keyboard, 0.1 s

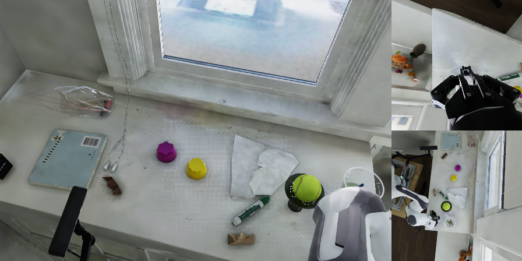R 351 712 237, 0 92 40, -100 2 -5, 23. Camera 761, 1 80 60, 100 -1 0

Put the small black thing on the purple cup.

> a14 r5 q1 x23
